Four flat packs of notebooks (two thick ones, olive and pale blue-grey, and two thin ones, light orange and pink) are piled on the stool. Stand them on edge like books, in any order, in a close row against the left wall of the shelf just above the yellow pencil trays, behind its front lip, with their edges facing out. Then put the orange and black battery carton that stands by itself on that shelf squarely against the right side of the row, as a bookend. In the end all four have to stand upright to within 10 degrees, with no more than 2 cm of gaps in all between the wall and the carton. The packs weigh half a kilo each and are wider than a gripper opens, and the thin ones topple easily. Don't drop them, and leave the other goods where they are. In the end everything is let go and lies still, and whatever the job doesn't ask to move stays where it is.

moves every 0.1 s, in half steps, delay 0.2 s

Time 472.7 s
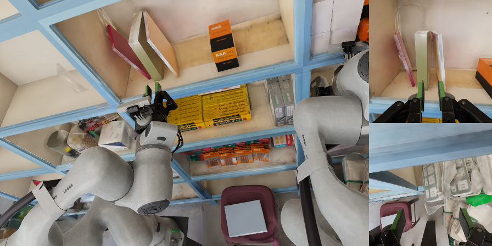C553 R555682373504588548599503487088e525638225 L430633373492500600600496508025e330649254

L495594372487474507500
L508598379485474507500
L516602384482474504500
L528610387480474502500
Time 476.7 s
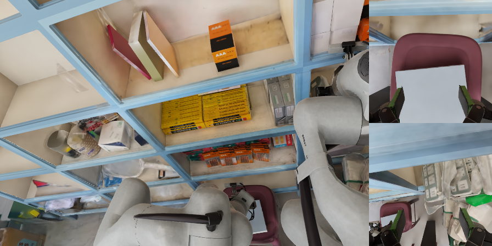C553 R555682373504588548599503487088e525638225 L457828341499593537600501501088e458672283

L512516505
L514506501
L514502501
L512500501
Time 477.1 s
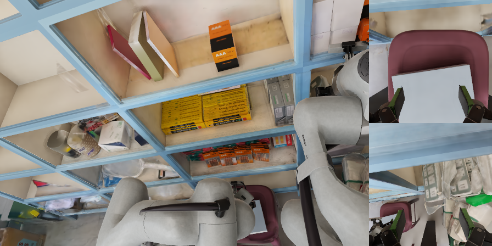C553 R555682373504588548599503487088e525638225 L456833342500594534600501497088e460677289

L510500501
L506500503
L503500506
L501500506
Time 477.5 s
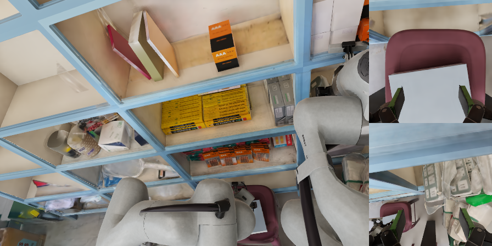C553 R555682373504588548599503487088e525638225 L458833342501594534600500498088e460677288

L499502506
hold
hold
hold
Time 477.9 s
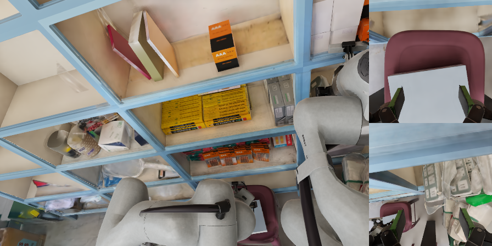C553 R555682373504588548599503487088e525638225 L458833342501594535600500498088e460677288

hold
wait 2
L500506528
L501514556
L501516556
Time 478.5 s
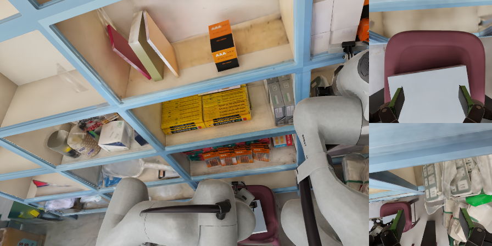C553 R555682373504588548599503487088e525638225 L458833343501594535600500498088e460678288

L500530566
L498540570
L499556562e511560557
L501566552e508574545
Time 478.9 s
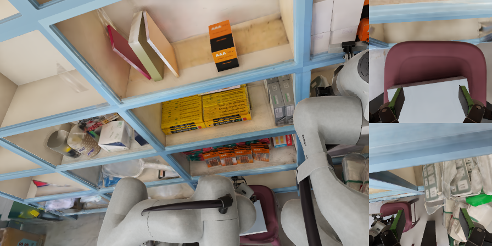C553 R555682373504588548599503487088e525638225 L458835352501593536600500499088e461682294

L503570534
L503572514
L504568500
L503562494
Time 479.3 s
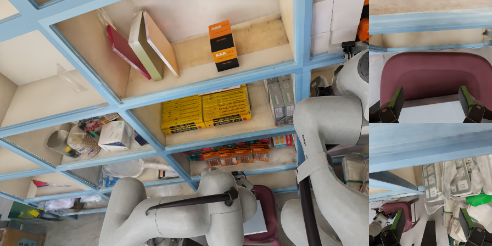C553 R555682373504588548599503487088e525638225 L457844358500594535600500498088e462690299

L505558490
L505554490
L506536481e496536482
L506520473e495520470
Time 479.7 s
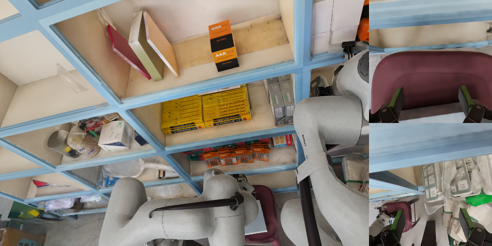C553 R555682373504588548599503487088e525638225 L457851358500594535600501497088e462698298

L505504465
L507494463
L505488459
L498488452
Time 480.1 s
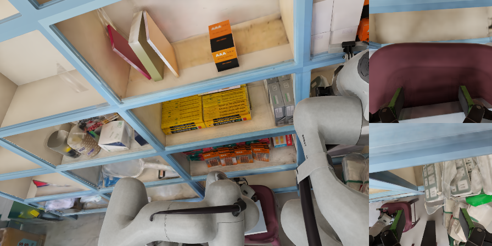C553 R555682373504588548599503487088e525638225 L458855355501594534600500498088e462702295

L493488446
L491486441
L488486437e491482443
L486486435e491480441
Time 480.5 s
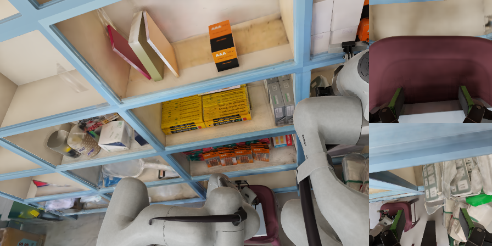C553 R555682373504588548599503487088e525638225 L459854350502594535600499497088e461702289

L486486433
L486486435
L486488437
L486488437496498504500
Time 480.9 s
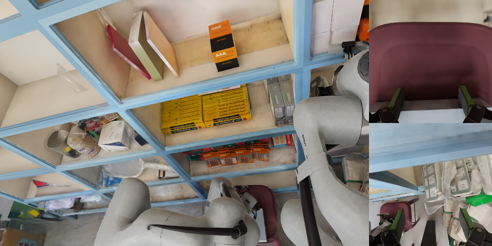C553 R555682373504588548599503487088e525638225 L459854343503593536600498497088e460702282

L484488435496496504500
L484488431496496504500e488472453
L484486427496494504500e486470449
L483486425496494504500
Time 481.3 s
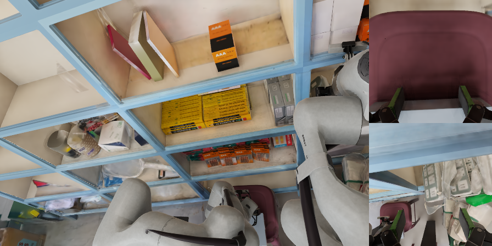C553 R555682373504588548599503487088e525638225 L459854339504593536600498495088e458702277

L485484443499496506500
L486484459499496506500
L485454471499496506500
L486424475497496506500
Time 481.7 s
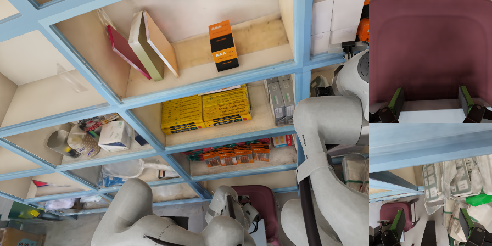C553 R555682373504588548599503487088e525638225 L459854332504593536600498496088e456701270

L489402463505506510500
L492388451513518513500
L493398438524528518500
L490414429530536523500
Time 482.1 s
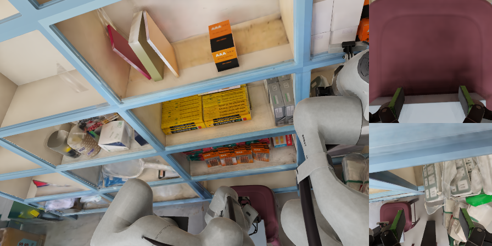C553 R555682373504588548599503487088e525638225 L459849330504593536600498495088e454697267

L488430429534538527500
L488440435534538527500
L489444443534536527500
L491446447532534527500
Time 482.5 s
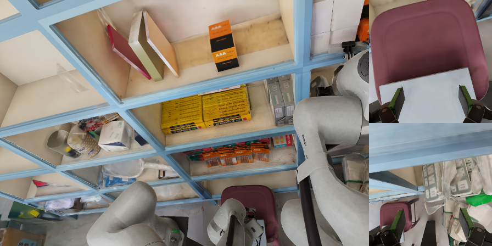C553 R555682373504588548599503487088e525638225 L461840319503587550596511475088e441688247

L494450448533532531500
L497454444531532533500e447446468
L501456442529530536500e462446481
L503458442529528538500
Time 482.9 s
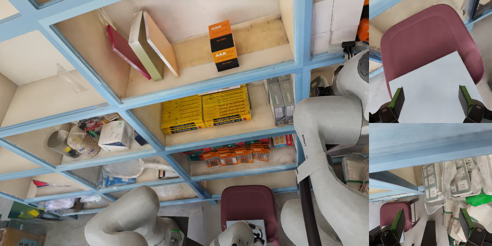C553 R555682373504588548599503487088e525638225 L461835311504578563589526463088e428685235

L503460442530526540500
L497464440530528542500
L493472438528526546500
L493478440528526546500
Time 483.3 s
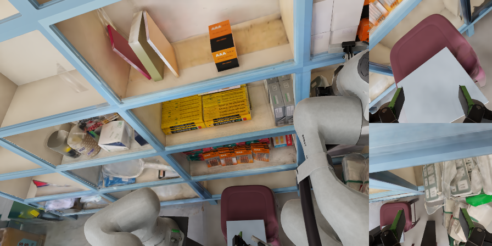C553 R555682373504588548599503487088e525638225 L464830304504567574578545455088e422682231

L493484444528524548500e485512489
L497490446528524550500e483526487
L500502452529522552500
L496516456529520552500
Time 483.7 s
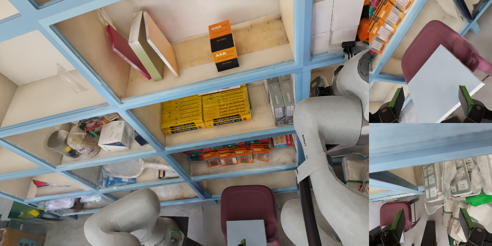C553 R555682373504588548599503487088e525638225 L465827295504555583561564454088e419682230

L495534464529516554500e489586491
L495546470527514554500e489602493
L498560478525514556500
L498564482523512552500
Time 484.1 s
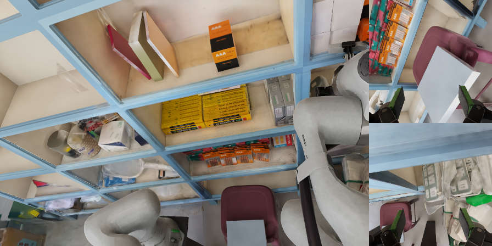C553 R555682373504588548599503487088e525638225 L468828289505542590537583459088e417691228

L493556487518506545500
L489552489513500537500e497584512
L487544493509496533500e497570512
L487536493505494530500
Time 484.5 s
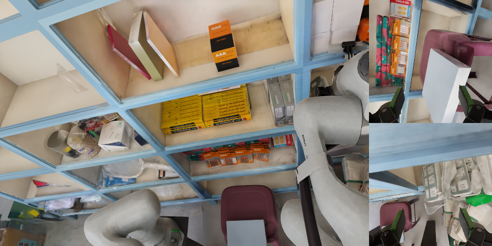C553 R555682373504588548599503487088e525638225 L470835287507534594519592466088e416703228

L492526495504496526500
L489520493504494524500
L487518493504494524500
L485518493504492522500e499534510
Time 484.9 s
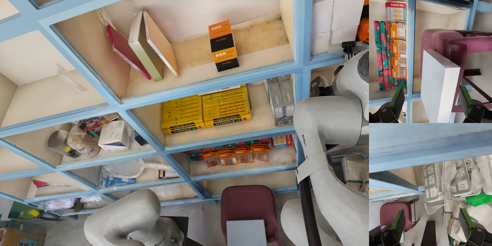C553 R555682373504588548599503487088e525638225 L471841287507531595510594469088e416712230

L486520495504492522500e499536512
L486514497502490520500
L484508497502492518500
L482502496501490516500
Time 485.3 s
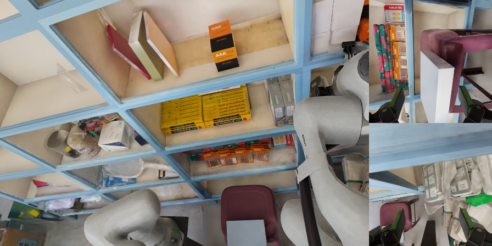C553 R555682373504588548599503487088e525638225 L471843287507530595506595470088e415715231

L479498494501490514500
L479496492501490514500
L479496492499490514500
L483498493499492512500
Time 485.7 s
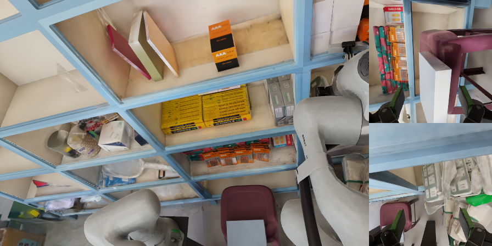C553 R555682373504588548599503487088e525638225 L471845287506529596504596471088e415717232

L490498497499494508500
L494498501501496506500
hold
hold
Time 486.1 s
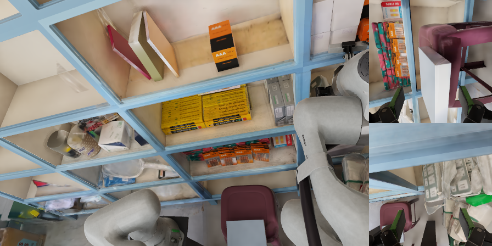C553 R555682373504588548599503487088e525638225 L470844287502529596501596471088e415717232

hold
hold
L498510524
L498516544
L498522564
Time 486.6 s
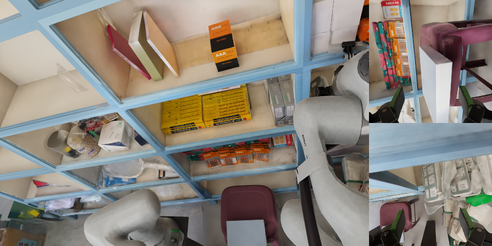C553 R555682373504588548599503487088e525638225 L469844287501529596500596471088e416718232

L497526577
L497526581
L497522579498506498500
L498514564498506498500
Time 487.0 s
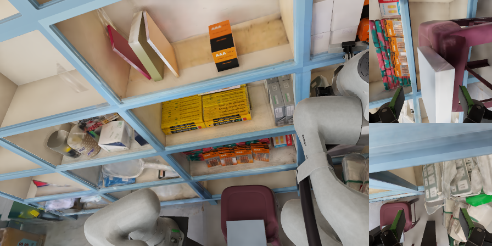C553 R555682373504588548599503487088e525638225 L469847295499528596500596472088e417720234

L500508550498506498500
L501500530498504498500
L501494516
L501488508498504498460
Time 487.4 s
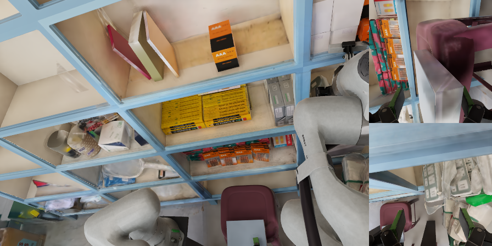C553 R555682373504588548599503487088e525638225 L469850304499528596499596472088e418723236

L500484504496504498460
L498482504496504498460
L496476504498504498460
L495468508500502498460
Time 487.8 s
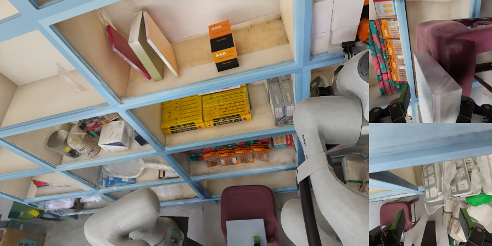C553 R555682373504588548599503487088e525638225 L469851305500529596499596471062e418723236

L493462509500502498460
L493460509500502498460
L493460511500502500460
L491434509500504498460
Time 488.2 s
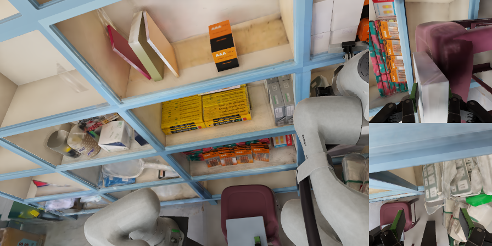C553 R555682373504588548599503487088e525638225 L470850304500529596500596471042e418722235

L491410507500504498460
L485378507499500492462e480384454
L478356506497498488466
L469330509498494478468
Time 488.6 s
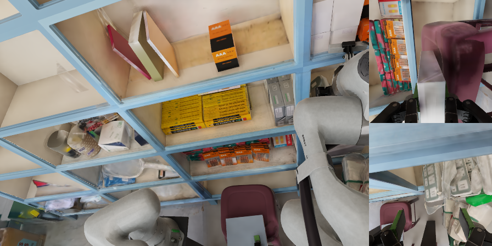C553 R555682373504588548599503487088e525638225 L470844305500528596501596472034e418718233

L465354511500494482468
L455346518502492478468
L448340523502490474490e428370460
L444326531503488468490e415366463
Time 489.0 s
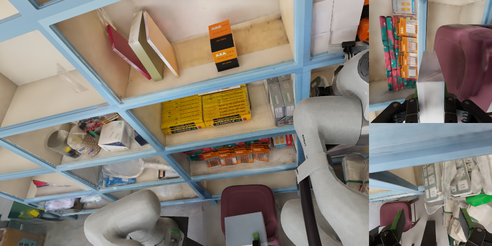C553 R555682373504588548599503487088e525638225 L470827305499530596511595471033e414703228

L450358526502492474490
L446352527504492474490
L442350527502490472490
L441334533501488468490
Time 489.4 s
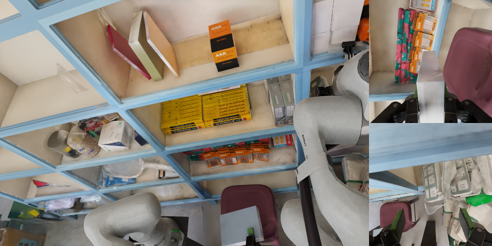C553 R555682373504588548599503487088e525638225 L468811307497528596524593473033e408691224

L446368529500490478490
L438362529498490476490e420384505
L435360532500490474490e411384512
L433342538501490470490
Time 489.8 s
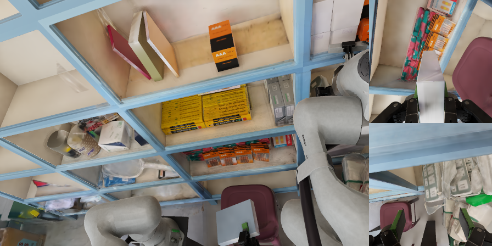C553 R555682373504588548599503487088e525638225 L465791309496528596539589476033e398678223

L439374533502492480490
L431372534500492480490
L427366536502490478490
L427348542502488474490
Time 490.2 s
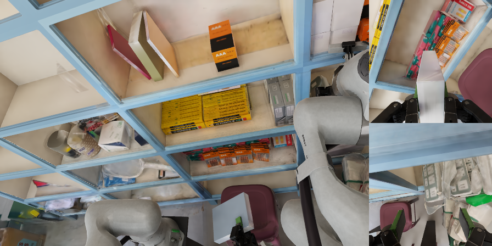C553 R555682373504588548599503487088e525638225 L463775312496528596551583478033e389667224

L435382538502492482490e409412542
L431380540502494482490e400414551
L430378544504494482490
L430358550506494477490
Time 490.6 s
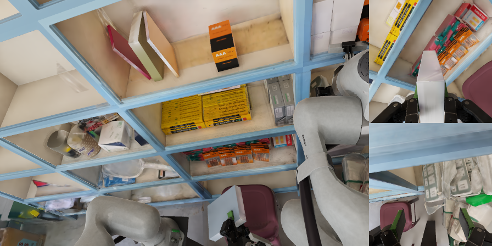C553 R555682373504588548599503487088e525638225 L459757313495530595562576480033e377656228

L430346552508494475490
L428346554508496475490
L429350556508496477490
L433354560510498477490
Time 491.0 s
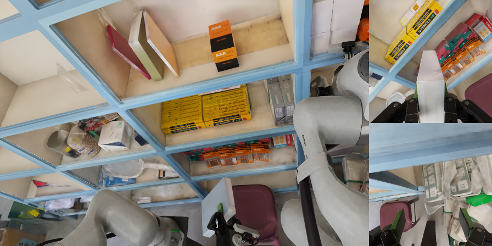C553 R555682373504588548599503487088e525638225 L454737316494531595573566483033e361649236

L437350564512498477490
L446342567516500475490
L461374560519502482490
L463366561521502482490
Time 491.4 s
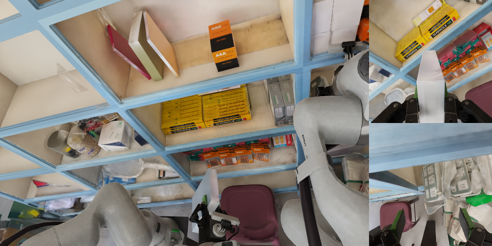C553 R555682373504588548599503487088e525638225 L445716319494536593582554485033e340645249

L461354564520502480490
L454334570520500478490
L459368562519500484490
L453368560519500484490
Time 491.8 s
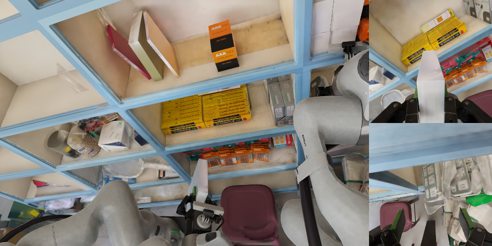C553 R555682373504588548599503487088e525638225 L442702322497536593587547485033e328651255

L449364561519500484490
L445346565519500482490
L441338565514500481490
L450378552515500487490e459556532
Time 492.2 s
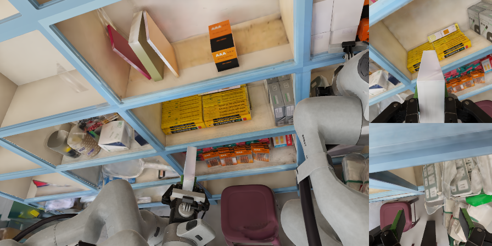C553 R555682373504588548599503487088e525638225 L438684326500535594592538486033e319662258

L450376547515500487490e465540535
L451372542515500487490
L454358544513502485490
L450344547511502485490e482510530
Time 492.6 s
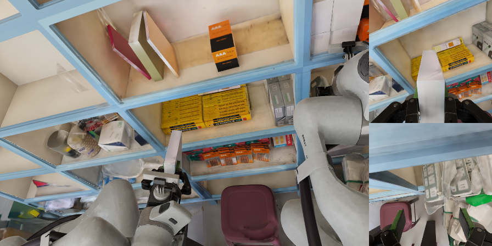C553 R555682373504588548599503487088e525638225 L431664332504534594595527486033e313670262

L446338547511502485490e486504525
L444338545511502485490
L447342543511502485490
L449344543511504487490
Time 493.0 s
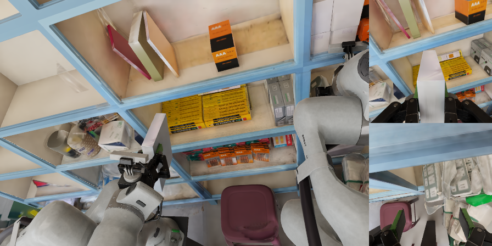C553 R555682373504588548599503487088e525638225 L426646337509535593597517484033e310671266

L449344543509502489490e502472518
L450342545509502489490e505464516
L452342544509502491490
L475384534510500497490
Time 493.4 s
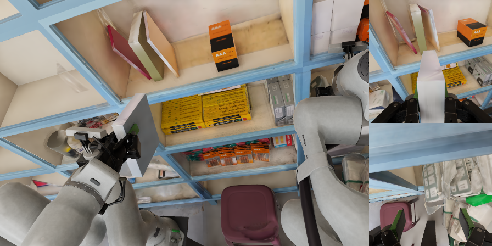C553 R555682373504588548599503487088e525638225 L417624342517535592598506479033e309670269

L498426524510498503490
L517462517511494507490
L527478514513494511490
L527482514513492511490
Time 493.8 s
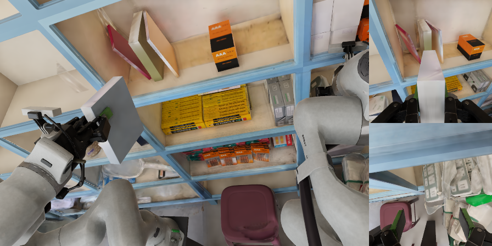C553 R555682373504588548599503487088e525638225 L409610345523535591597499476033e309669271

L525480514513492509490
L523482510511494507490
L520484504508496503490
L512488501506498499490
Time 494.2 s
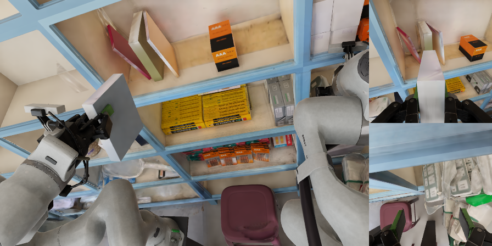C553 R555682373504588548599503487088e525638225 L411609346520534592597503477033e309667272

L502492498
L496496498
L492498499
L494500499
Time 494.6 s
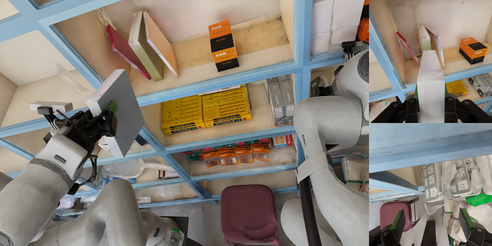C553 R555682373504588548599503487088e525638225 L414607347518531593598506479033e311663271

L494504499
L494504501
L494506501
L494506501
L518506521504504498490
L542506541506506495490
L554508549508508495490
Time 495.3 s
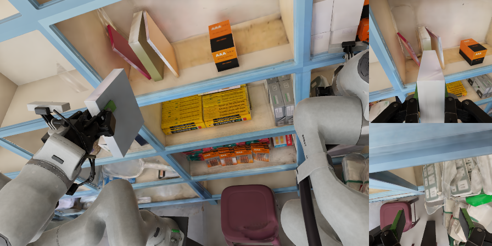C553 R555682373504588548599503487088e525638225 L413606347519531593598505479033e311663271

L567514560506508495490
L578514566506508495490
L578510562506508497490
L584508563506508497490
